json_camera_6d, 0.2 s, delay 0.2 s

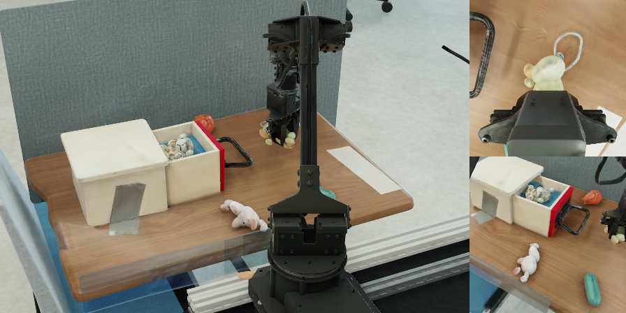R 91 -37 1317, -1 84 54, 68 -39 62, 25. Camera 725, 1 -85 -53
{"arm": {"position": [0.091, -0.037, 1.317], "rotation": [-0.735, -0.368, 0.569, 0.678, -0.389, 0.624], "gripper": 0.025}}

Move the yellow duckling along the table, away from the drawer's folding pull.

{"arm": {"position": [0.105, -0.059, 1.362], "rotation": [-0.606, -0.431, 0.668, 0.795, -0.326, 0.511], "gripper": 0.019}}
